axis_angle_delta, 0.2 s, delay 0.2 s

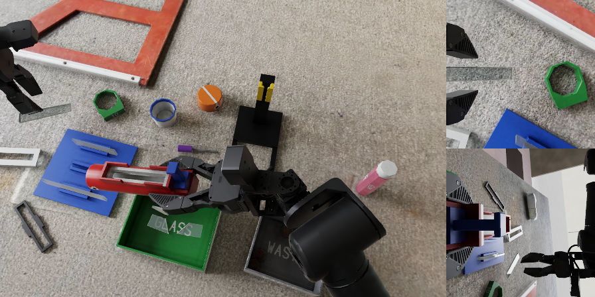R 328 163 136, -8 93 -36, 99 5 -9, 52. L 472 542 59, 4 -8 -100, -88 -48 0, 46. Camera 157 -5 761, 40 10 -91, 25 -97 0

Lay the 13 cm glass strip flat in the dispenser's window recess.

right position: 0.0 0.0 0.1; rotation: 0.77 -0.07 0.63 0.3; gripper: 3.8
left position: 0.0 0.1 -0.7; rotation: -0.74 0.24 0.63 0.1; gripper: 4.7
